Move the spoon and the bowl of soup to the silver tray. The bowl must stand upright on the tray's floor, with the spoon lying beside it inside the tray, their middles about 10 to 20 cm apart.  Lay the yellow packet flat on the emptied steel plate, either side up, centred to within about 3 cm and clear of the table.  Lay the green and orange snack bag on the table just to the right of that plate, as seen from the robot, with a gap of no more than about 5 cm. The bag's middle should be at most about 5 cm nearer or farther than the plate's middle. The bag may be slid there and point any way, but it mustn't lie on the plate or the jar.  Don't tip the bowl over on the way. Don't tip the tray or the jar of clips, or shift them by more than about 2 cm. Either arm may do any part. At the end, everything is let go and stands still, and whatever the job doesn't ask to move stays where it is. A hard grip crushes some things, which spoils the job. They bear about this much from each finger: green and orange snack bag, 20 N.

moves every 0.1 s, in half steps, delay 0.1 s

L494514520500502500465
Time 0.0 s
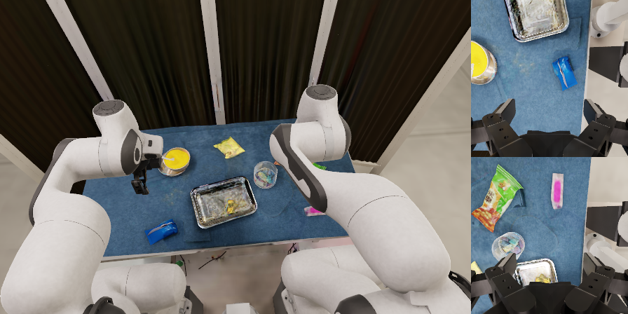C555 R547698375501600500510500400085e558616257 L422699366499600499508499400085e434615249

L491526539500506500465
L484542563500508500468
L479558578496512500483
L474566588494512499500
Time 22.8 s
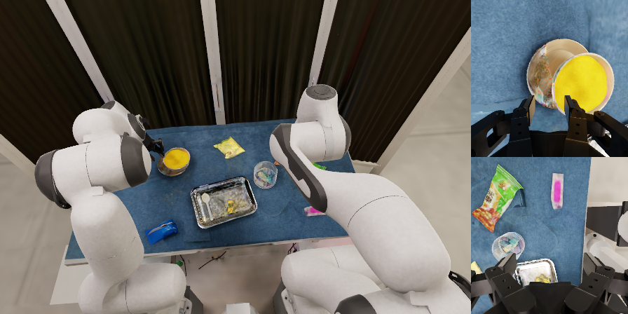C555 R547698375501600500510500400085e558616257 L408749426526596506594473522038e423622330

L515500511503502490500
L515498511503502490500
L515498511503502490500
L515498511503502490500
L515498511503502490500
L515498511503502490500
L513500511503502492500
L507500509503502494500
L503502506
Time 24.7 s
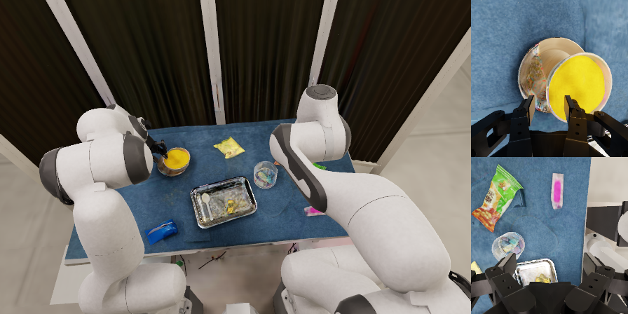C555 R547698375501600500510500400085e558616257 L412754426532595505592468521038e423624333

L507526509
L505520508
L505518508
L505518508
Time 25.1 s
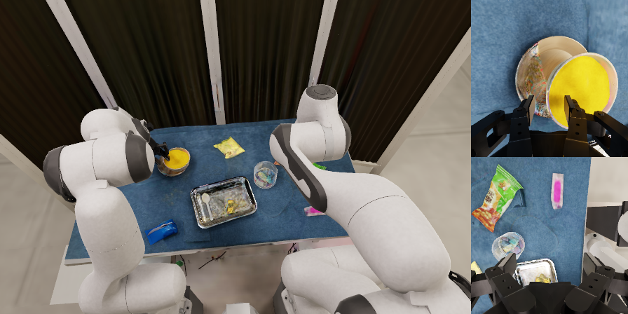C555 R547698375501600500510500400085e558616257 L413758427532595505592468521038e423626335

L505518508
L503516508
L503510508
L501506506
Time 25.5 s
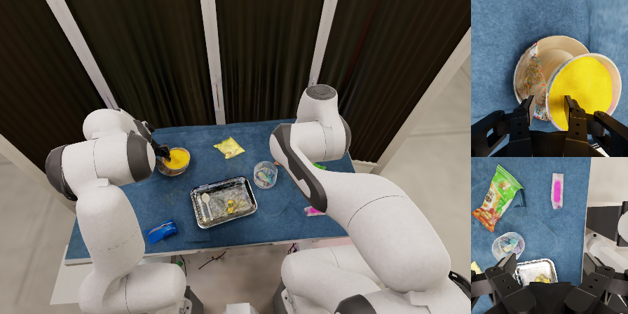C555 R547698375501600500510500400085e558616257 L413760427532595505592468521038e423626336

L501502506
L499500506
L499500506
L499500506
L499502506
L499502506
L502502504
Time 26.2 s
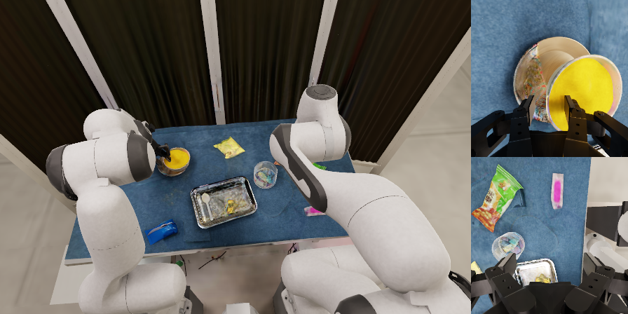C555 R547698375501600500510500400085e558616257 L413760427531595506592468521038e423627337

hold
hold
hold
hold
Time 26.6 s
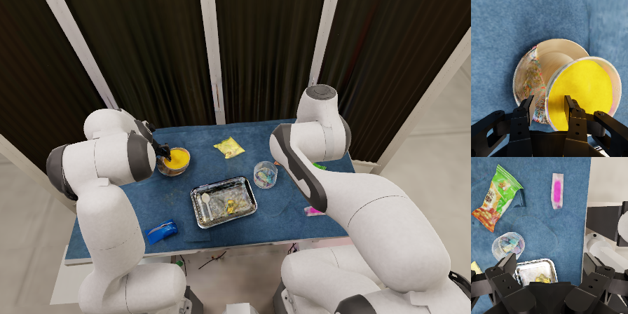C555 R547698375501600500510500400085e558616257 L414760428531595507593468521038e423627337

hold
L498500496
L498500496
L500500496
hold
L502500496
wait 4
L498496500
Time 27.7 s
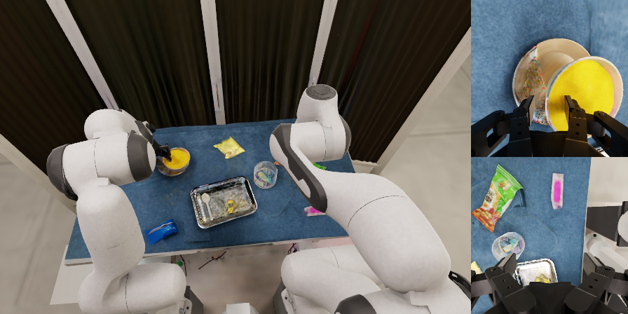C555 R547698375501600500510500400085e558616257 L414761428531595507593469521038e423627337

L498496500500500500462
L500496500500500500462
L500496500500500500465
L500496500500500500481
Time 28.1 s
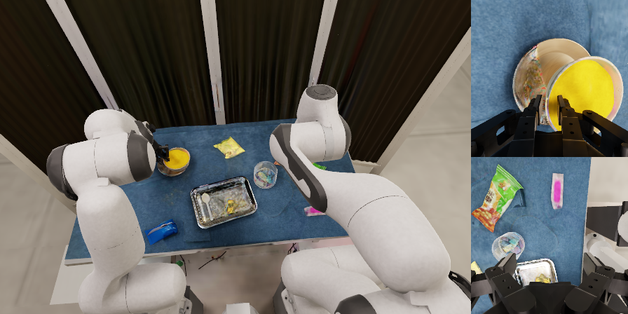C555 R547698375501600500510500400085e558616257 L413761428531595507593469521005e423627337

L500496500500500500495
L500496500500500500495
L500496500500500500495
L500496500
L500496500
L500496500
L500496500
L500478500
L500460500
L500432498
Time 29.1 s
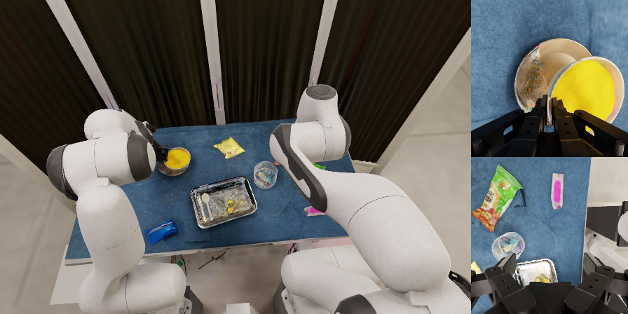C555 R547698375501600500510500400085e558616257 L413760428531595507593469521005e423626336

L500406496
L520400482
L535404467
L559434447
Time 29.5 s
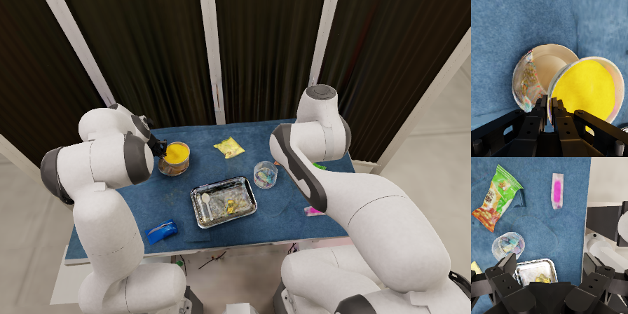C555 R547698375501600500510500400085e558616257 L415749429532594509592466520005e424622331

L574462432494500503495
L570482434494500503495
L570492436495500506495
L572494440497498506495
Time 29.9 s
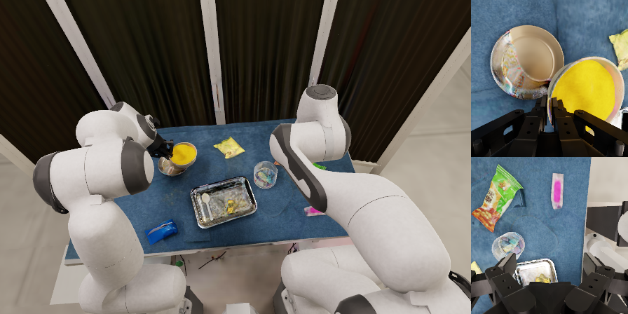C555 R547698375501600500510500400085e558616257 L425745422533594507592466520005e427618324

L563490449
L569486448
L573484446
L566482452
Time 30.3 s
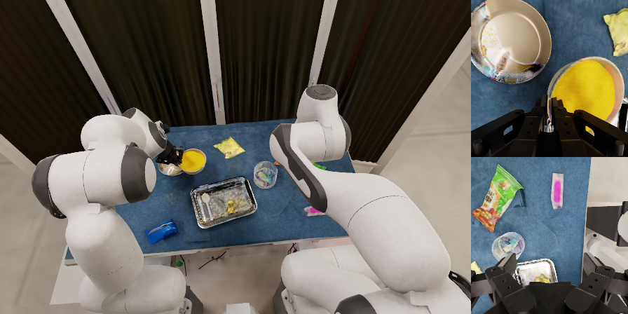C555 R547698375501600500510500400085e558616257 L435747414532595506593468520005e429615319

L571482450
L575484448
L568484454
L572484452
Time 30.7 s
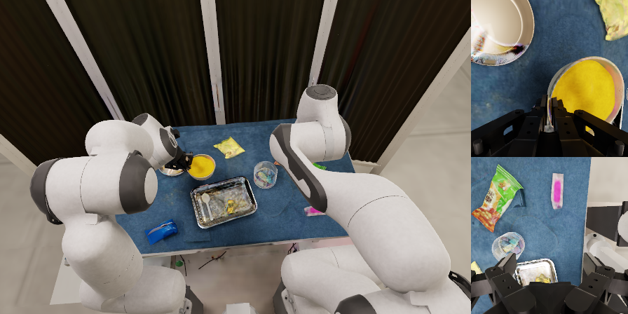C555 R547698375501600500510500400085e558616257 L446747406531595505593469519005e432613314

L577484451
L570484456
L574482454
L578482453
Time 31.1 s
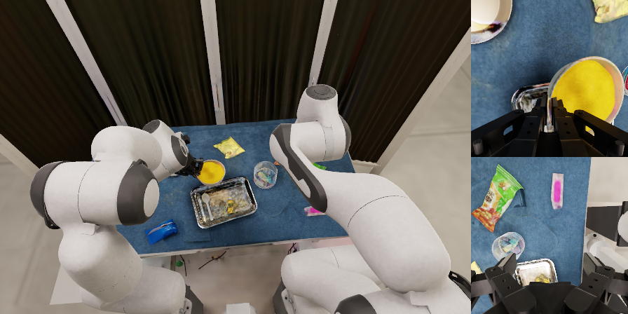C555 R547698375501600500510500400085e558616257 L456747399531595505593469519005e434611309

L570482456
L574484454
L577484451
L570484458
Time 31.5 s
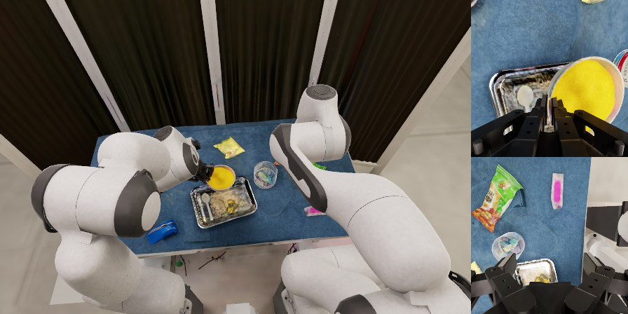C555 R547698375501600500510500400085e558616257 L467747393531595505593469519005e436610305

L572490456
L572496458
L553496469
L538512479
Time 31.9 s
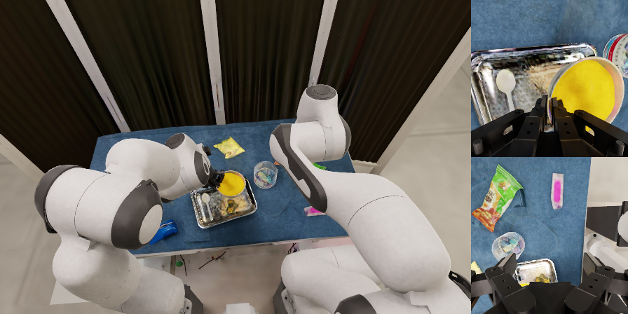C555 R547698375501600500510500400085e558616257 L475748387531595505593469519005e438609303

L523522490
L514526499
L512534505
L511536507
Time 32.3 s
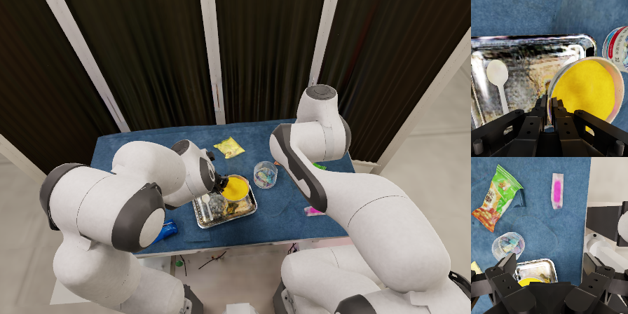C555 R547698375501600500510500400085e558616257 L478752383531595506593469521005e439610304

L511534509
L513526511
L515520515
L517516518
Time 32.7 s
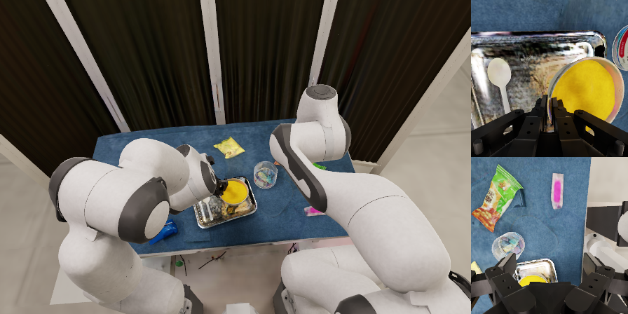C555 R547698375501600500510500400085e558616257 L477756382530595506593469521005e440611308

L516510520
L516512520
L516514520
L516512520
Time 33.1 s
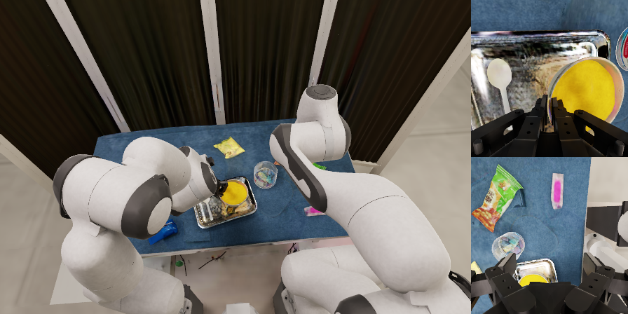C555 R547698375501600500510500400085e558616257 L477758383530595506593469521005e441612309

L516510520
L516506520
L516502520
L517500518
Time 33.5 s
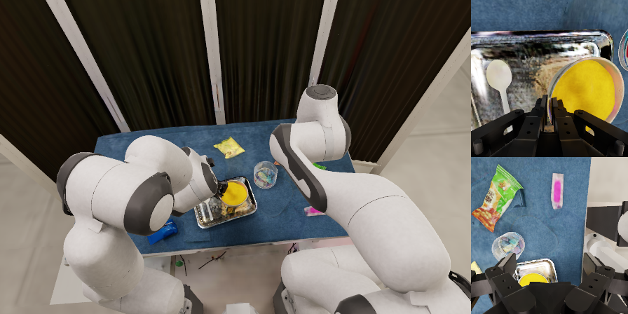C555 R547698375501600500510500400085e558616257 L477759383530595506593469521005e441612311

L517498518
L515498517
L515498517
L515498517
L515498517
L515498517
L515500515
L511502509
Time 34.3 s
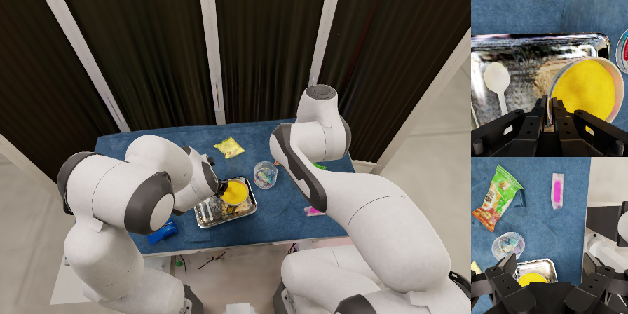C555 R547698375501600500510500400085e558616257 L478759385531595507593469521005e442613312

L508504505
L504504500
hold
hold
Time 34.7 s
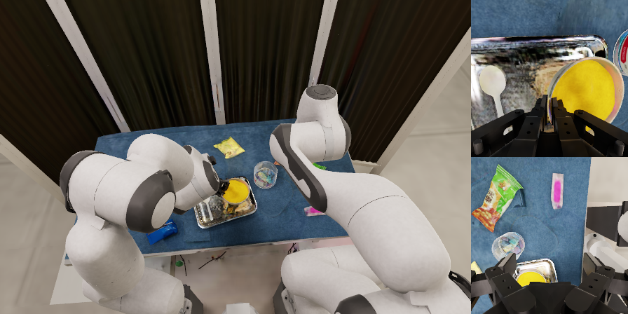C555 R547698375501600500510500400085e558616257 L479759385531595507593468521005e442613312

hold
hold
R490510519500496500460 L502500500500500500523
R481522538500494500460 L502500500500500500523
R470534564500488500460 L496486500500500500522
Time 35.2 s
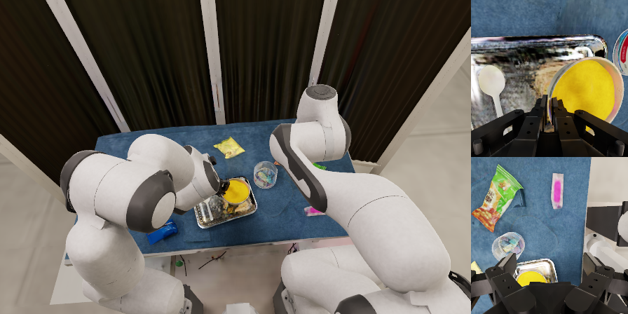C555 R547698376501600501510501401069e558615259 L479759385531595507592468521018e442613312

R461548581498486500460 L488472495500500500510
R456554594496484500463 L481460488
R465542577494488499471 L479466484
R465540581494486499483 L474460482496508500500
